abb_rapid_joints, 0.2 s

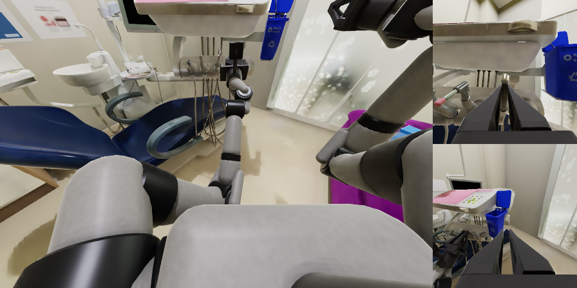R joints -32 16 38 -143 53 82 0, 533 -249 1040, 97 25 8, 25 -97 0, 11. L joints 4 -33 -26 -112 -34 9 7, 643 -8 919, 88 1 48, -2 -100 5, 12. Torso joints 280. Base. Camera 65 59 1017, 70 -1 -72, -1 -100 0
T_ROB_R: MoveAbsJ [-31.6,15.9,37.8,-142.5,53.4,81.6,0.4], vmax, fine, tool0;
T_ROB_R: g_MoveTo 11.1;
T_ROB_L: MoveAbsJ [3.7,-32.5,-26.1,-112.1,-33.7,8.8,6.6], vmax, fine, tool0;
T_ROB_L: g_MoveTo 12.4;
Set_torso [280.0];
Set_base [0.0,0.0,0.0];

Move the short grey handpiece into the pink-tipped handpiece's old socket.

T_ROB_R: g_MoveTo 12.1;
T_ROB_L: MoveAbsJ [2.5,-31.4,-24.7,-110.7,-31.8,7.3,7.8], vmax, fine, tool0;
T_ROB_L: g_MoveTo 0.0;
